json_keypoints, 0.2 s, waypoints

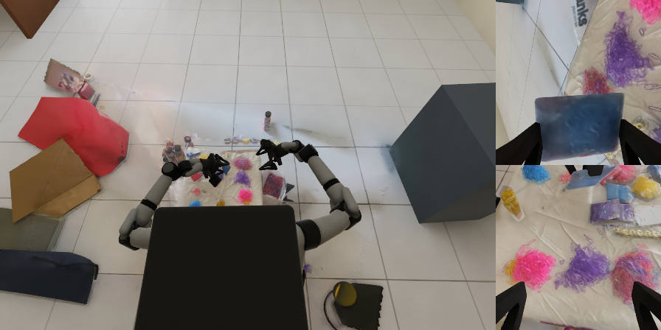R 488 -88 396, -12 79 -60, 99 14 -1, 78. L 475 76 364, 27 -75 -60, -33 52 -79, 54. Camera -154 -15 1420, 52 -1 -85, -1 -100 1
{"right": {"points": [502.5, -182.6, 468.3, 439.9, -94.7, 396.6, 536.9, -80.6, 396.1]}, "left": {"points": [443.2, 165.9, 436.3, 463.2, 94.8, 334.8, 487.4, 56.8, 392.9]}}

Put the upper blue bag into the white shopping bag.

{"right": {"points": [499.3, -152.3, 441.6, 433.2, -50.5, 396.0, 530.5, -35.4, 395.0]}, "left": {"points": [457.1, 146.5, 442.0, 473.7, 60.0, 354.5, 481.8, 29.5, 408.9]}}
